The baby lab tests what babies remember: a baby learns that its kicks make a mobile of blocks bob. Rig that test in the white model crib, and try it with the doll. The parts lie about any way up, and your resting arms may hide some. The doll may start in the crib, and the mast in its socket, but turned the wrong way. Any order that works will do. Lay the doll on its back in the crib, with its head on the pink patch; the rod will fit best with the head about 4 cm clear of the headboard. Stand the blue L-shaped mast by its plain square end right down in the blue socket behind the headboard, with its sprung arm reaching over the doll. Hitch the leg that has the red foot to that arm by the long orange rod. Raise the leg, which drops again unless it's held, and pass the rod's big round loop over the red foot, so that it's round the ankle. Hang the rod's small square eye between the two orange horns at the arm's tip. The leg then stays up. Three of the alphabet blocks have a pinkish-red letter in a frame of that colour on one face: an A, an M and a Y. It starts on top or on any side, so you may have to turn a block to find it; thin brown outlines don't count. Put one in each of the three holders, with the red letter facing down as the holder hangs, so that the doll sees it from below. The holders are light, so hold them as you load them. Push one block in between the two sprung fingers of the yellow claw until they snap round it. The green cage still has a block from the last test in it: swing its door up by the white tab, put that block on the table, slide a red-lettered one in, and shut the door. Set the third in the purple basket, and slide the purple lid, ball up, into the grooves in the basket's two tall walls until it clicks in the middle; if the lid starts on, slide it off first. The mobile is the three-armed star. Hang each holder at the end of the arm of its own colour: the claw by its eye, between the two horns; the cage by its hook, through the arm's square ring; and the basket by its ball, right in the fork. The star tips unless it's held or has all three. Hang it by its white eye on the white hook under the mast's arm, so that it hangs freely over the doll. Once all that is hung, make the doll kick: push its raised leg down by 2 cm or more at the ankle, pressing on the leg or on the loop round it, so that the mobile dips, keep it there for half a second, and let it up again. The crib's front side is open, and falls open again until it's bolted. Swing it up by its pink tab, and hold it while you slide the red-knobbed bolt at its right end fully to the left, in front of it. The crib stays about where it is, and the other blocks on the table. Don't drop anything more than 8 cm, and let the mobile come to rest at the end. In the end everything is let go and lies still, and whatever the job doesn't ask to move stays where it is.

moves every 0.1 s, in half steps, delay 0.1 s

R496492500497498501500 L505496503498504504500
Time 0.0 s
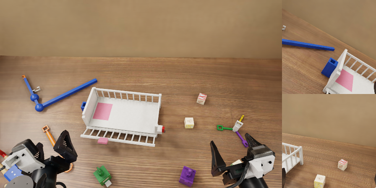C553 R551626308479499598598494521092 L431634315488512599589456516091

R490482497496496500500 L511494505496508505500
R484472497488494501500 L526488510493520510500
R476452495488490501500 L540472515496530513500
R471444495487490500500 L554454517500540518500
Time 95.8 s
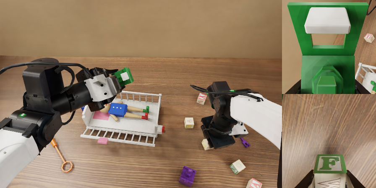C553 R552669322498600500525501403030 L482603342574525562535564432039

R507506499
R503504499
hold
hold
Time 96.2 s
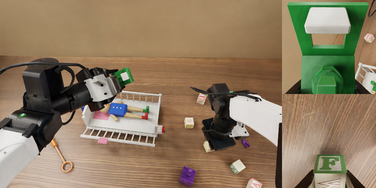C553 R553670322499600499523499403030 L482603342574525562535564432039

hold
R497500501502498501530
R497500501502498501530
R497500501502498501516
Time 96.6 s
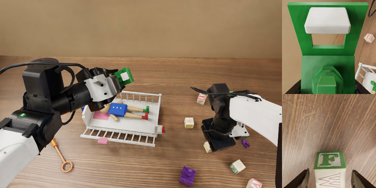C553 R553670322499600500523500403058 L482603342574525562535564432039

hold
R497488505
R496478509504498502500
R497466507
R498456504502500501500
R497458510
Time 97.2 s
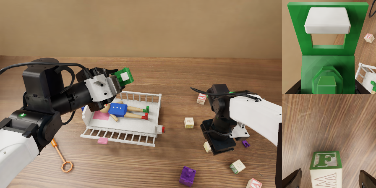C553 R553670320500600495523496403059 L482603342574525562535564432039

R497462521511500501500
R497466521513498502500
R497468521511498501500
R496468518511498501500
R496470518510500503500
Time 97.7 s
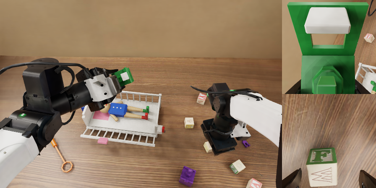C553 R553667321499600497523498403059 L482603342574525562535564432039

R497476516508500502500
R497486510
R498494504
R498498499
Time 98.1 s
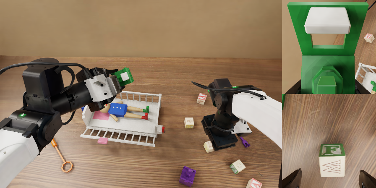C553 R553665322499600500523500403059 L482603342574525562535564432039

hold
hold
R511492487502496501500
R521486475502494501500
R537482456502488501500
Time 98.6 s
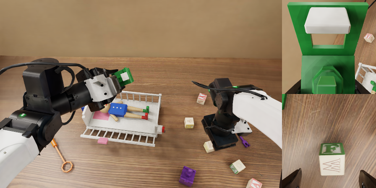C553 R553663323499600503524503403059 L482603342574525562535564432039

R548490439496482500500
R548496437494478499500
R544500441494474499500
R538502445491476500500
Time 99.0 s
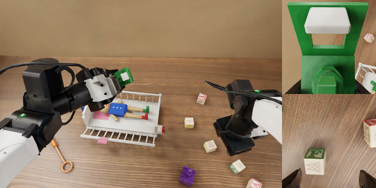C553 R562658316499600505530505405059 L482603342574525562535564432039

R533504450491476500500
R520510463491482500500
R517512466493482501500
R515514465493484501500
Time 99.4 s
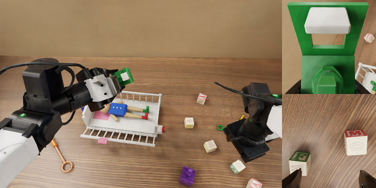C553 R566656312500600505538505407059 L482603342574525562535564432039

R512514466490488502500
R511512468490490502500
R510514469492490503500
R510512471495492502500
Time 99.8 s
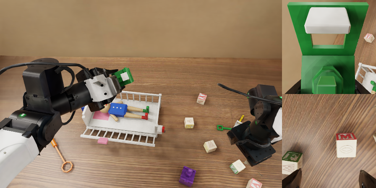C553 R569655309500600504541504409059 L482603342574525562535564432039

R508514470492490503500
R508514470490490502500
R508516470490490502500
R503516475492492503500
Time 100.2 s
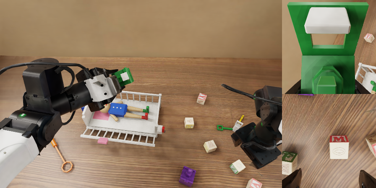C553 R571654307500600504545503411059 L482603342574525562535564432039

R500516478492494503500
R499518479492496503500
R498518481492498503500
R498518481492498503500
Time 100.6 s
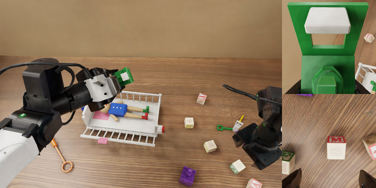C553 R572654307500600504546503411059 L482603342574525562535564432039

R496518480492498503500
R496516485494500504500
R497510492
R497506496
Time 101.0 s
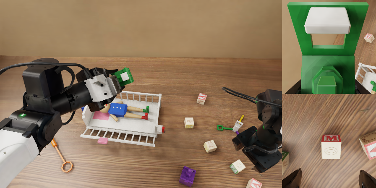C553 R572656305499600501546501411059 L482603342574525562535564432039

R498504499
R498504499
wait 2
R499522493495500502500
R496540485492500503500
R497552488491500505500
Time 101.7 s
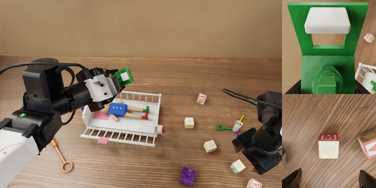C553 R571659303498600498546499411059 L482603342574525562535564432039

R499548497
R501530503
R500526504501500503500
R501524507
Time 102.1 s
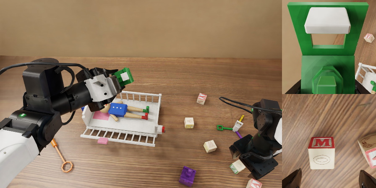C553 R571665302497600496546498411059 L482603342574525562535564432039

R500522504
R498520504
R497520505502498501500
R497520505
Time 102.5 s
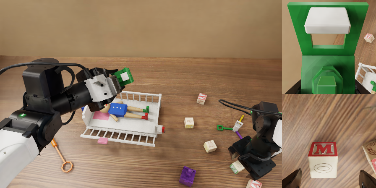C553 R571668302496600497546499411059 L482603342574525562535564432039

R497518507
R499518511503498499500
R499516511
R499510506
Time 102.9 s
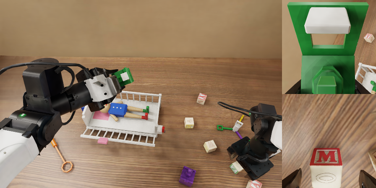C553 R571670303496600498546500411059 L482603342574525562535564432039

R498506504
R497504505
R497504505
R499504506
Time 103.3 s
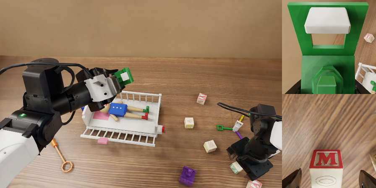C553 R571671303496600498546500411059 L482603342574525562535564432039

R498504504
R499502502
hold
hold
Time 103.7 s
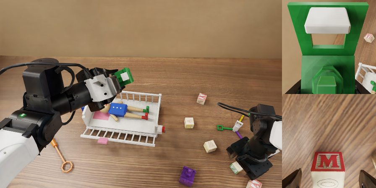C553 R571671304496600498546501411059 L482603342574525562535564432039

hold
R497500501502500501460
R499500502502500501460
R498500499502500501479
R500498500500500500489
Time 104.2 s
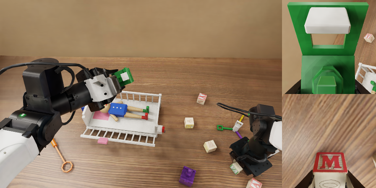C553 R571671304496600499546501411029 L482603342574525562535564432039

R500498500500500500489
R500498500502500501489
R503474512507500499490 L514518498495504497490
R503448526512500499490 L529538496491506496490
R498422541517500502490 L546554496486510491490
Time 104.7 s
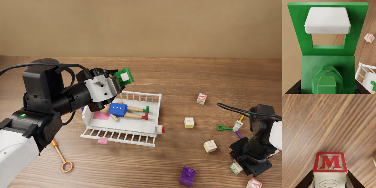C553 R571671303496600498546500411029 L483604341575524562535565433039

R494402557522500504490 L561566498481512489490
R490404557522500506490 L562568501479512488490
R481406553520502510490 L565562498481512484490
R474406550518504513490 L570556498482512482490
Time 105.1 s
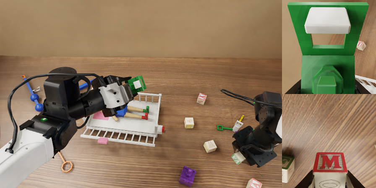C553 R569658310493600504547507412029 L493611341581520555534561428039

R471402550519506516490 L574556498480514481490
R468400551520506519490 L576556499479514483490
R467400549522506519490 L577556497480514481490
R464402547519506520490 L577552497482514482490
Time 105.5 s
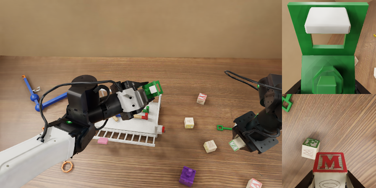C553 R565645316485598510545516412029 L505616341587512547533557425039

R463402544518506522490 L575550496482514482490
R460404545516506521490 L572544497485514481490
R464414542514506522490 L565534498486512482490
R461418539511506523490 L567530499486512482490
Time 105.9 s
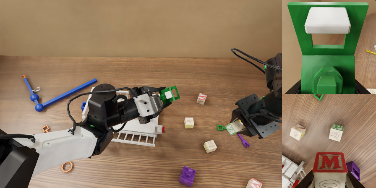C553 R560631322476595518542527413029 L517622339592504540532551420039

R460418536508506524490 L572520499490514480490
R468436529508506520490 L556508505493510483490
R471442528507506517490 L550504507492508485490
R473442524505506518490 L552498507495508482490
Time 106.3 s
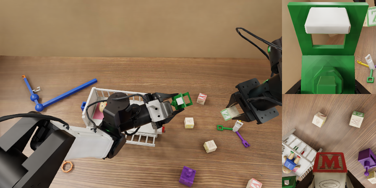C553 R555622326467592522537534413029 L525626338594497534531547417039

R478452523505504513490 L545498508495506487490
R479452521506504514490 L540508508494506490490
R478454518505504513490 L539502510495506487490
R483460516506502512490 L535500510496504489490
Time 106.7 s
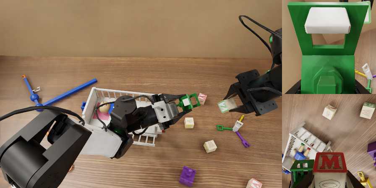C553 R552616329462589524534538414029 L531626337595490530531545416039

R483464516504502511490 L534508508494506490490
R482466514504504511490 L532502507496504489490
R484470514503504508490 L531502510497504492490
R485482508500502509490 L530506508496504494490
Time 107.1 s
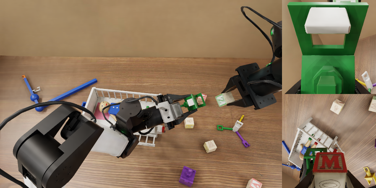C553 R550612330459588526532540414029 L535627337595487527530543415039

R485492504498502508490 L527502509497502492490
R485498504497502507490 L525502508497502492490
R485502504497502505490 L525504508496502494490
R486506506 L525500508497504492490
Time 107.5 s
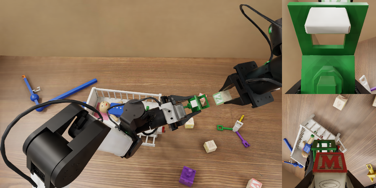C553 R548611331457587525531540414029 L537627336596485525529542414039

R488510510500504504490 L524498505497504492490
R492508507 L521500508496502494490
R495504502 L516502508
R495496502 L514500509
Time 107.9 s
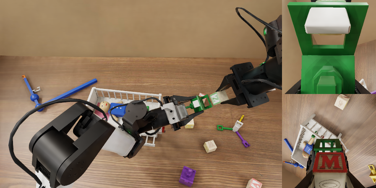C553 R547613332457587525530540414029 L539627336596483524529541414039

R496496503 L514500509
R497496501 L514502509
R499496502 L511502510
L508502506
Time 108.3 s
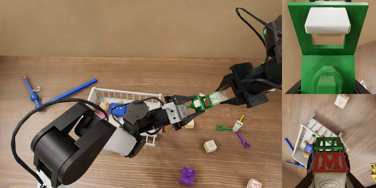C553 R547613332456586526529540413029 L540627336596482523529541413039

L504500506
L503498504
hold
hold
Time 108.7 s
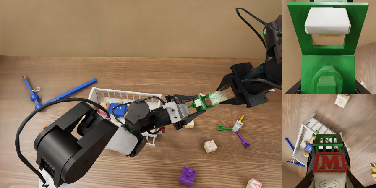C553 R547613332456586526529540413029 L540627336596482523528540413039

hold
hold
hold
hold
